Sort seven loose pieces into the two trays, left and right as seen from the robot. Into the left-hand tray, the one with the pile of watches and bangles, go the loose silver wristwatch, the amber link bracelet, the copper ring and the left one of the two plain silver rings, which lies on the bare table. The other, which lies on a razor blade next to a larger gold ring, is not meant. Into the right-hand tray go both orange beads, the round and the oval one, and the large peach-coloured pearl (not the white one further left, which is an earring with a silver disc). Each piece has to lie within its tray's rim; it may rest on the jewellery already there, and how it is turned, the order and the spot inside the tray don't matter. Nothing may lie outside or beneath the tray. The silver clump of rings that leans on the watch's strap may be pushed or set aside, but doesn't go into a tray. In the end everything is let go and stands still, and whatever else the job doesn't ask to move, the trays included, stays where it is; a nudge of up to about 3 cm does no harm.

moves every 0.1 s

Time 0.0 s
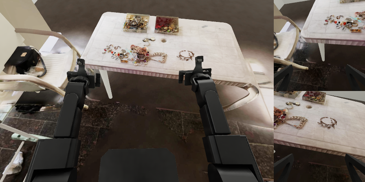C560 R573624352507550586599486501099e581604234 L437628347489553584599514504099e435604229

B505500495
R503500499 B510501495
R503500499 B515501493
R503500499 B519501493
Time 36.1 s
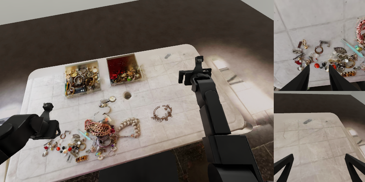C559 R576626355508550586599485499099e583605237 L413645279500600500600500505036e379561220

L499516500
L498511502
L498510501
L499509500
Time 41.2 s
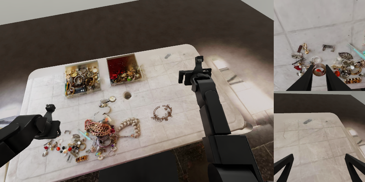C559 R576626355508550586599485499099e583605237 L412649281499600499600501507024e381564222

L502481540505494499500
L500486529505496499500
L497491525504495500500
L496493527502493501500
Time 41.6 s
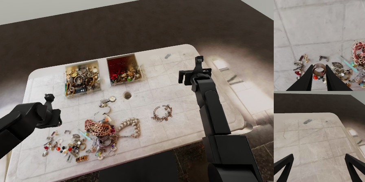C559 R576626355508550586599485499099e583605237 L412645292499600503599501514024e383566227

L498490540504493500500
L499493527504496500500
L497498523502495501500
L497500527502494500500
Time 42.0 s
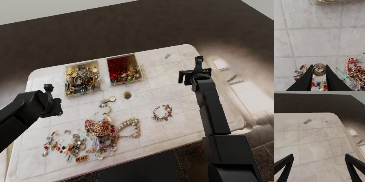C559 R576626355508550586599485499099e583605237 L411642302498600507598501520024e385569232

L499498539504493500500
L497499524502495500500
L497503521501496500500
L496504527502495501500
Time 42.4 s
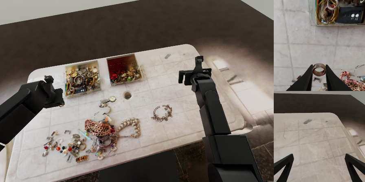C559 R576626355508550586599485499099e583605237 L410642314497599511596500527024e388573239

L499503538503493500500
L500501525502495499500
L496504521501495500500
L494505526502495501500
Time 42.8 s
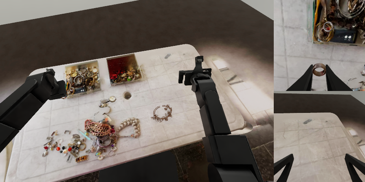C559 R576626355508550586599485499099e583605237 L410642326496599515594499533024e393575247

L497504537503494501500
L500502524502496500500
L498508520501495500500
L495513525501494501500
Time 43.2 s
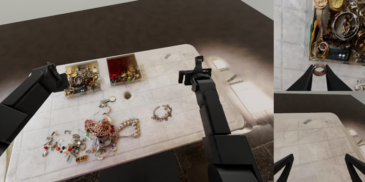C559 R576626355508550586599485499099e583605237 L409643337494598519592498539024e398577256

L498512532502493500500
L501507522502495499500
L497512512500496500500
L494515510500496500500
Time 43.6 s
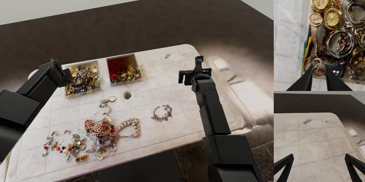C559 R576626355508550586599485499099e583605237 L408648348492597522589497545024e404578265

L497514511500496500500
L500510510501496500500
L498509507501497500500
L497508504
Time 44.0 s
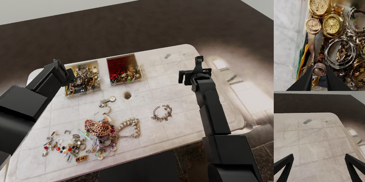C559 R576626355508550586599485499099e583605237 L408652352491597523588497548024e408579269

L497506504500497499500
L498505505500497499500
L500505506
L499505506501498499500
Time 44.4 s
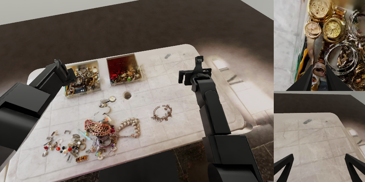C559 R576626355508550586599485499099e583605237 L408654354490597523587497549024e410578272

L498503503
L499501499
hold
hold
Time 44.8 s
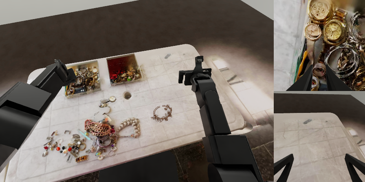C559 R576626355508550586599485499099e583605237 L407654355490597523587497549024e411578273

L500499500501498499514
L500499500501498499509
L501500500500500499505
L502500501
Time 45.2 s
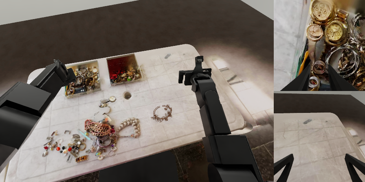C559 R576626355508550586599485499099e583605237 L407654355489597523586497551033e411578272

hold
hold
L502479492499496498500
L503456485497493497500
L504455482501496498500
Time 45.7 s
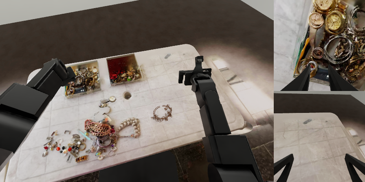C559 R576626355508550586599485499099e583605237 L410646350492598517582497557033e408579269

L496468476502496500500
L500483466500496499500
L503491478
L501490480501499499500
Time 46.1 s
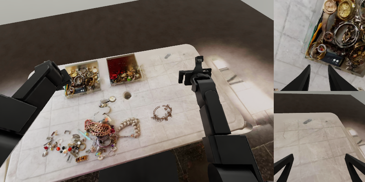C559 R576626355508550586599485499099e583605237 L410641339493599515578496562033e402579259

L499490472500497499500
L496492462499497499500
L497496472
L499492477501498500500
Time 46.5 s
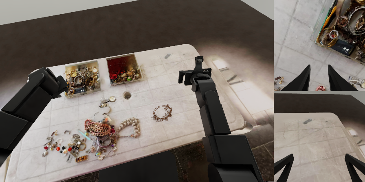C559 R576626355508550586599485499099e583605237 L410640327493599513575497566033e398580250

L500491472500496499500
L499492462499496499500
L497495473
L499492476500499500500e487491482
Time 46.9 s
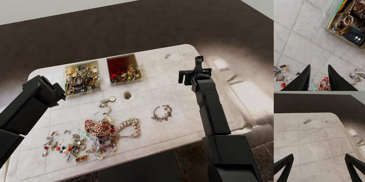C559 R576626355508550586599485499099e583605237 L411639316495599510571497571033e396580242

L499491471500497499500e485490480
L497492462499498500500
L501497471
L502494476500498499500
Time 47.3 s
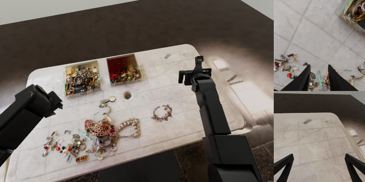C559 R576626355508550586599485499099e583605237 L411638304495600507567498574033e392578234

L500491471500496499500
L499492461499496499500
L500495473
L501493476500499499500
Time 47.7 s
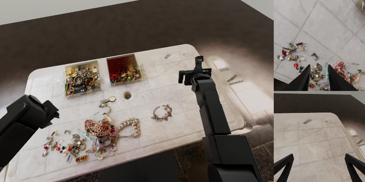C559 R576626355508550586599485499099e583605237 L412637292497600505563498578033e391577224

L500491471499497499500
L499493460498496499500
L500494475
L501493476500498499500
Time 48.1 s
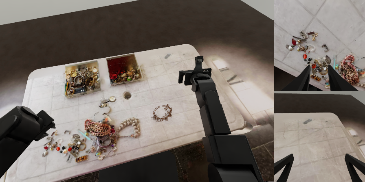C559 R576626355508550586599485499099e583605237 L412636281498600502559500581033e390576216

L500492472500497498500
L501494460498496498500
L502495473499497499500
L503506484500499499500
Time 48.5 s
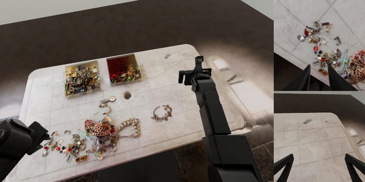C559 R576626355508550586599485499099e583605237 L411635269498600500555501583033e391574205

L502518485501498499500
L503525478498496498500
L501527483496496498500
L497521497
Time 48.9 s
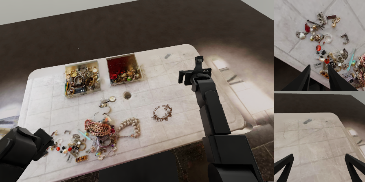C559 R576626355508550586599485499099e583605237 L413644264500600500554500584033e397578199

L496518501
L498515502e512510497
L498512501e511509497
L498510501
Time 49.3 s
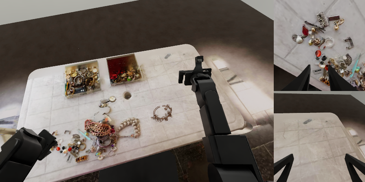C559 R576626355508550586599485499099e583605237 L413649265501600499553500585033e400582198

L497508501
L496507501
L497508501
L498508501
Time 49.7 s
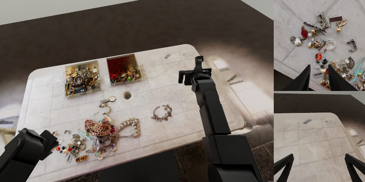C559 R576626355508550586599485499099e583605237 L412652265500600499553501585033e402583198

L499505501
L498502501
L498500502
L498500502
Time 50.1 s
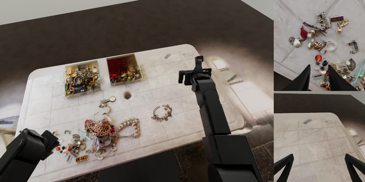C559 R576626355508550586599485499099e583605237 L412653265500600499553501585033e402583198

L499500501
L499500501
hold
L498505500501500500495
L498509499501500500495
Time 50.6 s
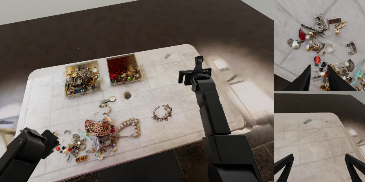C559 R576626355508550586599485499099e583605237 L412653266500600500554500584030e403584198

L499512496
L498511496
L497507497
L497506498
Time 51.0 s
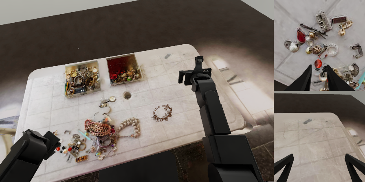C559 R576626355508550586599485499099e583605237 L412657265500600500554500584028e405585198

L498507499
L499506499
L499506500
L498506501
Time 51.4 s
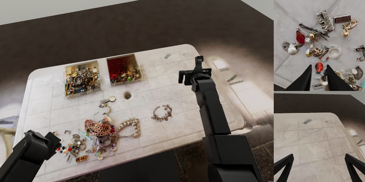C559 R576626355508550586599485499099e583605237 L412660264500600500554500584028e406586198

L499505500
L498502500
L498501501
L498500501
L498500501
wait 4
